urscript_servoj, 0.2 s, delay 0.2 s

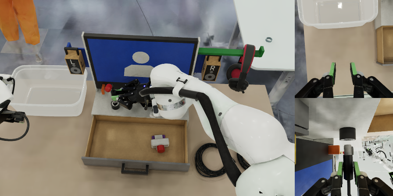R joints 8 32 27 -96 80 147 67, 638 89 157, 21 88 -43, -97 23 0, 21. L joints -47 -47 35 -142 37 121 -25, 455 390 261, 39 -1 -92, -4 -100 -1, 31. Camera 24 -54 1009, 58 2 -82, 3 -100 0
servoj([0.1366, 0.5502, 0.4777, -1.6806, 1.3970, 2.5672, 1.1746]) # right
rq_move(192) # right
servoj([-0.8211, -0.8153, 0.6194, -2.4782, 0.6390, 2.1125, -0.4417]) # left
rq_move(161) # left

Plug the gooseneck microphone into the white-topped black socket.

servoj([0.1346, 0.5630, 0.4824, -1.6800, 1.4069, 2.5722, 1.1555]) # right
rq_move(255) # right
rq_move(163) # left
